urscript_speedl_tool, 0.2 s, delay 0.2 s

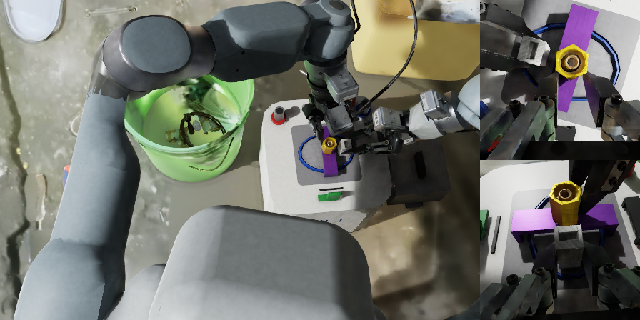R 221 1178 430, -76 65 -6, -8 1 100, 22. L 179 1158 440, 12 95 -30, -93 1 -36, 23. Camera 1450, 0 95 32, 100 0 0

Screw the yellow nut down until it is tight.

speedl(in_tool([0.000, 0.000, 0.000, 0.00, 0.00, 0.00]), a=5) # right
rq_move(255) # right
speedl(in_tool([0.008, 0.001, 0.007, -0.02, -0.01, -0.01]), a=5) # left
rq_move(161) # left
